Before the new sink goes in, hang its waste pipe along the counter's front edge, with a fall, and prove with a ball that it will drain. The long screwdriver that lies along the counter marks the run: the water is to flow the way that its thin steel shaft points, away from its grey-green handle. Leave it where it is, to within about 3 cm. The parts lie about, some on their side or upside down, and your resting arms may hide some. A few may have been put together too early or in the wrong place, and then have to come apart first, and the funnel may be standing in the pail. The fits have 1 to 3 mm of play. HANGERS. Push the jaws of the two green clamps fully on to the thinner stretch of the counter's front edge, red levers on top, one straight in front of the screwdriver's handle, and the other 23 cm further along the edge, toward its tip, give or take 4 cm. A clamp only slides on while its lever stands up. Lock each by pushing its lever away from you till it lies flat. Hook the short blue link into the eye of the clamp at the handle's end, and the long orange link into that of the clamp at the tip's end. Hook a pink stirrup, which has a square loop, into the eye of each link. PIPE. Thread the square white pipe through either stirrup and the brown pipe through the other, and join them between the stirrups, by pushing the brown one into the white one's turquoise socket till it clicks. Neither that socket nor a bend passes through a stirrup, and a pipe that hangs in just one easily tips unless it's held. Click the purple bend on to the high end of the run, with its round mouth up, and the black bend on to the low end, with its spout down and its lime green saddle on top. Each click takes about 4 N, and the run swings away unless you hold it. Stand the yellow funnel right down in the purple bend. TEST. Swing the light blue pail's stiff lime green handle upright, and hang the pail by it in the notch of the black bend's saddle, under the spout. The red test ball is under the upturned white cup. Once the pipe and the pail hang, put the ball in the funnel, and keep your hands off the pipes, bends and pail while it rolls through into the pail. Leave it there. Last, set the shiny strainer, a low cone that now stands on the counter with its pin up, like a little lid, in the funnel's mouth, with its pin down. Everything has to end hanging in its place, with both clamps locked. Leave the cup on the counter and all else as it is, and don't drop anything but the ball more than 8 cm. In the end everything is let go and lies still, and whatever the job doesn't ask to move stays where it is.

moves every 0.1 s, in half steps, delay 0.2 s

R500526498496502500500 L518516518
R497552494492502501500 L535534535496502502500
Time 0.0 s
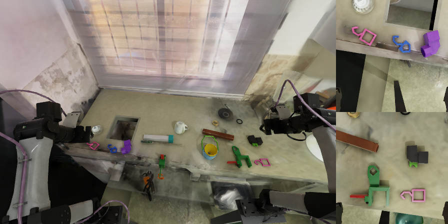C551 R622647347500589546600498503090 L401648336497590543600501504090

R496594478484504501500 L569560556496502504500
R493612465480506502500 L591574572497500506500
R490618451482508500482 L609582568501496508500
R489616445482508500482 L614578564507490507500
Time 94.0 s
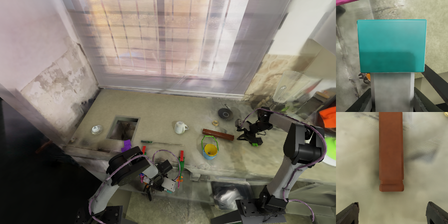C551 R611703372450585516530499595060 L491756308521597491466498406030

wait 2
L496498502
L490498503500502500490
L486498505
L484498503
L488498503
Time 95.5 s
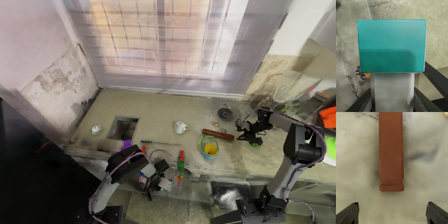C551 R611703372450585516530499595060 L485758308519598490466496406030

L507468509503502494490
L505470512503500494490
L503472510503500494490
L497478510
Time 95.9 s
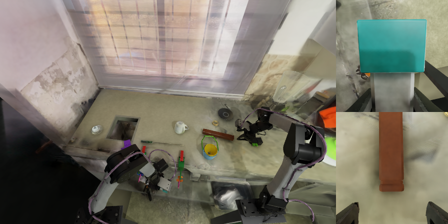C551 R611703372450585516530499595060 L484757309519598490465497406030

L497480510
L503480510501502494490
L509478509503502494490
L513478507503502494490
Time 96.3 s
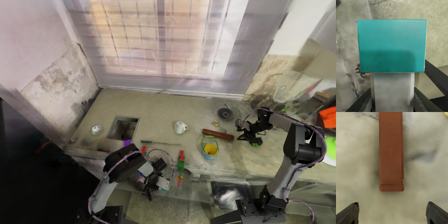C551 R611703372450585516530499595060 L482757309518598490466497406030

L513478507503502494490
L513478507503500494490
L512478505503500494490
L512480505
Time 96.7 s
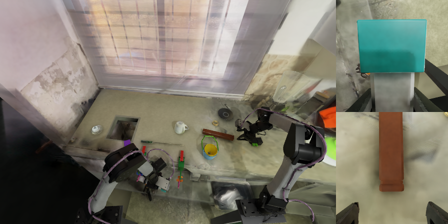C551 R611703372450585516530499595060 L482756310519598490465497406030

L508488503
L504496498
hold
hold
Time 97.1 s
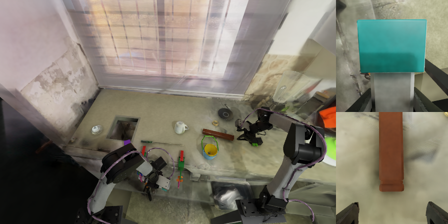C551 R611703372450585516530499595060 L483754311521597492465499406030

hold
hold
R492518503 L488502501498504500490
R484536503500498498500 L476502502498506500490
R476552506 L468502503498510500490
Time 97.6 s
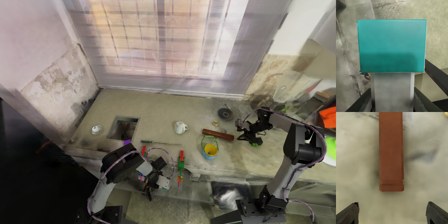C551 R611704372450585517530499595060 L483754310521597491465499406030

R473560511 L464500505498510500490
R475558514 L476500506500510500490
R481554514 L484502503500510500490
R483544516 L492504501500506500490
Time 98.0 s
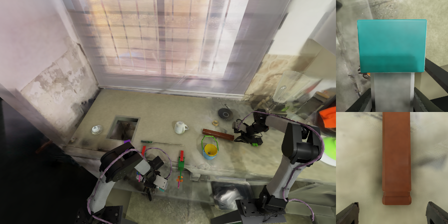C551 R608709371450585516529499596060 L479754311521597489463498407030

R483542514 L492506499
R489532511 L494508501
R493524507 L494508503500500502490
R499518506 L497510506502492502490
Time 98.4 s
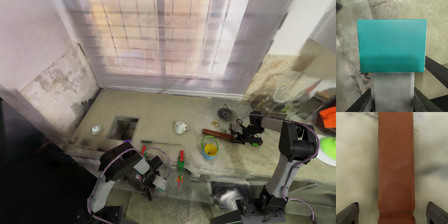C551 R605714372451585516529499596060 L478754311521597489460498408030

R498516504 L497510510506486503490
R498516502 L497510514509480505490
R498516500 L498512518513476507490
R498514500 L498510524515472509490
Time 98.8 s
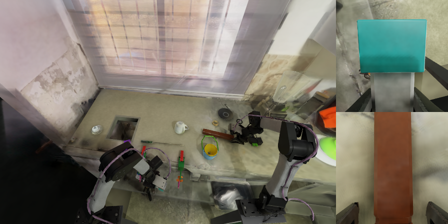C551 R605715373451585517529498596060 L478755311521597490463499407030

R498506500 L498510524515470511490
L498510524515472511490
L496510524515472509490
L496508520513480507490
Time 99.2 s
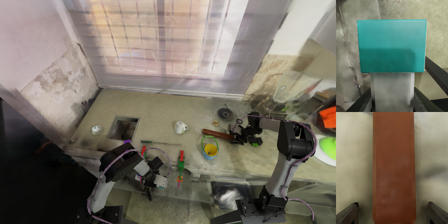C551 R605717373451586516529499596060 L479755313519598497476502403030

L495508516511486507490
L495508511509492505490
L495508509507496505490
L495508509507496505490
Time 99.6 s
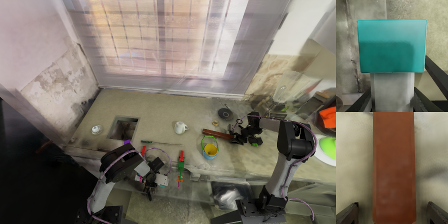C551 R604717373451586516529499596060 L479755315518598502483505402030

L493508509507498505490
L495508507504498504490
L494506505
L496506500
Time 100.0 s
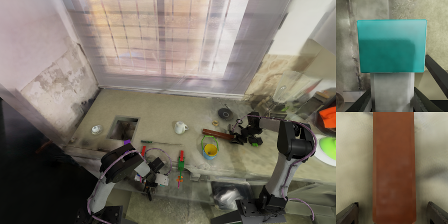C551 R604717373451586516529499596060 L479755316517598504484507402030

L496506498
L496506496
L498506496
L498502498
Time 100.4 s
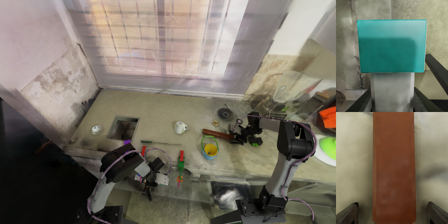C551 R604717373451586516529499596060 L478756316516599505484508402030

hold
hold
hold
R500500500498500500460
R500500502498500500460
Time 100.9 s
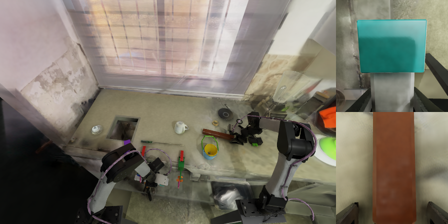C551 R604717373451586516529499596060 L478756316516599505484507402030

R500500502500500500478
R500500502500500500490
R500500502500500500490
R500500502500500500490
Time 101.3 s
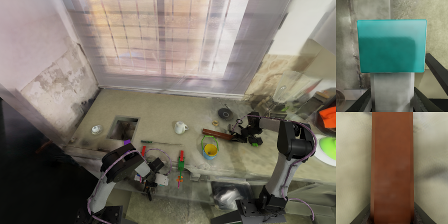C551 R604717373451586516529499596030 L478756316516599505484507402030

hold
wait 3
R500474500
R500450500
R487410511512498501490
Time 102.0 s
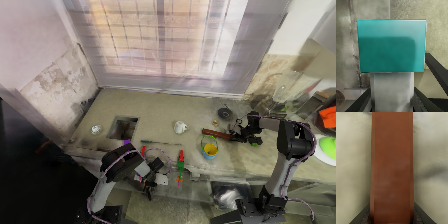C551 R605717373451586516529499596030 L478756316516599505484507402030

R476376522528496499490
R448340521551492503490
R428318521569488506490
R408328486572486514490
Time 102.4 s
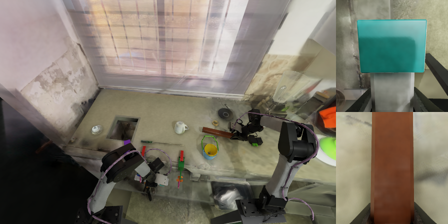C551 R603709374452586518528496596030 L478756316516599505484507402030

R398348459568484520490
R397388423557482527490
R399412403549480530490
R411456386535480531490
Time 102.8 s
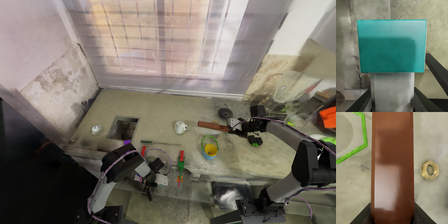C551 R590686369448576539520467592030 L478756316516599505484507402030

R421484379523480530490
R435522381509484527490
R445546384498486524490
R458566391488490521490
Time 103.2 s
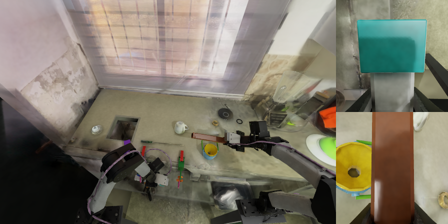C551 R576685344435566539514460591030 L478756316516599505484507402030

R465578397482492518490
R473586404477494512490
R480590407474496506490
R488596413472500499490
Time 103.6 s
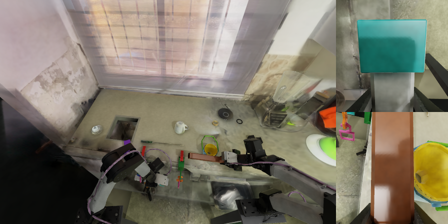C551 R571703323432569524510477597030 L478756316516599505484507402030

R497604418469504491490
R504608435472508482490
R508606455480512476490
R499598492496514474490
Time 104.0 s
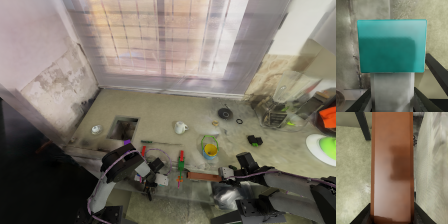C551 R572722304438579503506501600030 L478756316516599505484507402030

R490592521508516477490
R472582551521516486490
R456574570532516495490
R443558576535512507490
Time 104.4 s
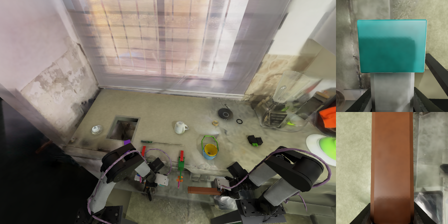C551 R576742295459591491510514598030 L478756316516599505484507402030

R440544566531510513490
R447530553524510518490
R453524540520508516490
R465510531515506515490
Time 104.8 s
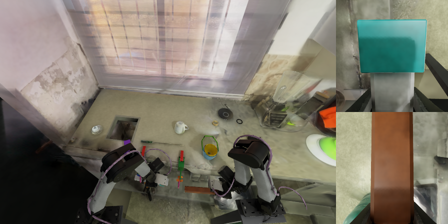C551 R570754301462592500513506599030 L478756316516599505484507402030

R474496524513504513490
R482484520511502511490
R489484513509502509490
R491486511507502507490
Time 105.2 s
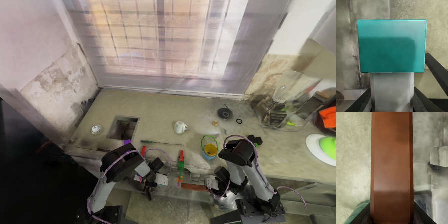C551 R567757304458591504515503599030 L478756316516599505484507402030

R491486509507502507490
R495488507507500505490
R497490506504500504490
R495492507
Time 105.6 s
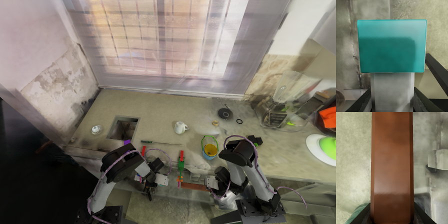C551 R566756305457590505516501599030 L478756316516599505484507402030

R495494507
R495494507
R496498504
hold
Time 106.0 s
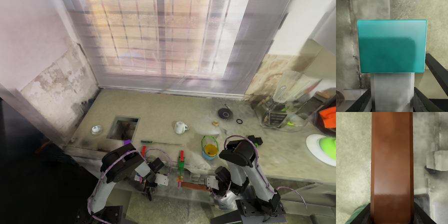C551 R566756305456590506516500599030 L478756316516599505484507402030

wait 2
R496506502
R492512503
R494512503
R500512498
R505512491
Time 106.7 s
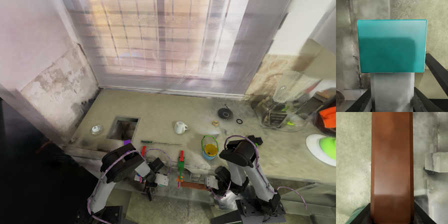C551 R565755306455589508516499599030 L478756316516599505484507402030

R509512487
R511512487
R511512487
R509510489
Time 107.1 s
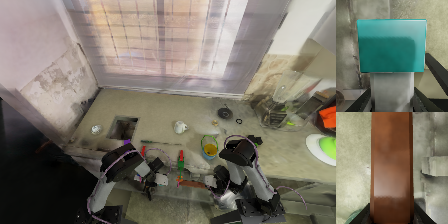C551 R564755307454589509516498599030 L478756316516599505484507402030

R505506493
R502502496
hold
hold
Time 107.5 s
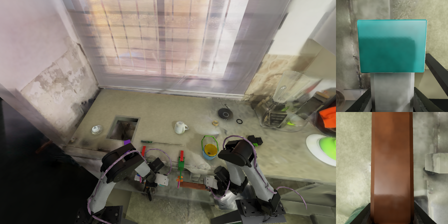C551 R565757306456589507515500599030 L478756316516599505484507402030

hold
hold
R496502502500500502490
R492502503
R486502503
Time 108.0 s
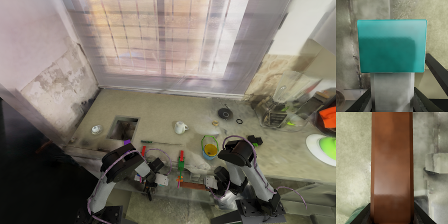C551 R565757306456589507515500599030 L478756316516599505484507402030

R482500506
R482500506
R484500505
R488498503
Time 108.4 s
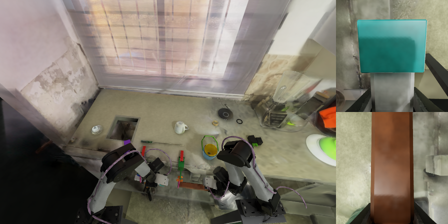C551 R563757306455589507515500599030 L478756316516599505484507402030

R490496503
R492492503
R488488505
R487484507
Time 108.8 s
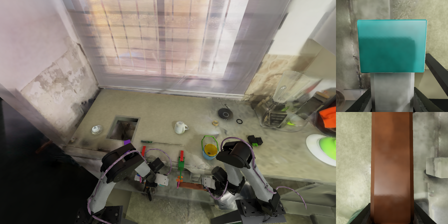C551 R562758305456590506515501599030 L478756316516599505484507402030

R483482510
R483482512
R481482512
R477484514
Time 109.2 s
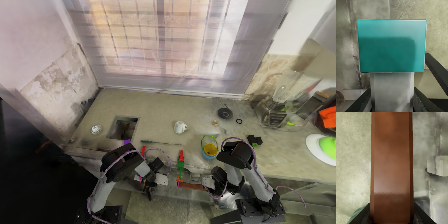C551 R561757305456590506515501599030 L478756316516599505484507402030

R475486514
R475490512
R475490512
R481490510
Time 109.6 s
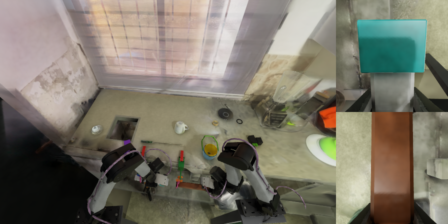C551 R559756306456590506515501599030 L478756316516599505484507402030

R485490511
R489488511
R489488511
R489488511504500504490
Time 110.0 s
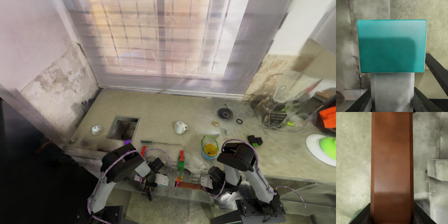C551 R558757306457590505515501599030 L478756316516599505484507402030

R487486511505500506490
R489488511505500506490
R491492507
R496496504
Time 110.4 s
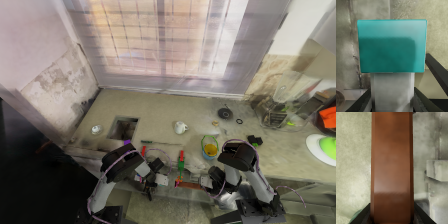C551 R558756307456590506515501599030 L478756316516599505484507402030

R496498502
R496498502
R496498502
R498498502
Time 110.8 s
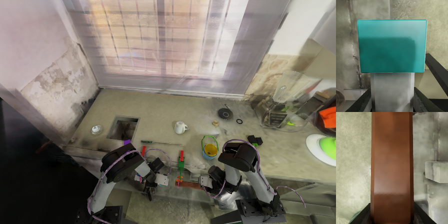C551 R557756307456589507515500599030 L478756316516599505484507402030

hold
hold
hold
hold
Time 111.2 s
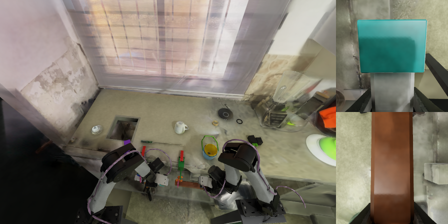C551 R557755307455589507515500599030 L478756316516599505484507402030

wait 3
R490504501
R478506502498498502490
R468508505
R464512501498500502490
R472516497496500500490
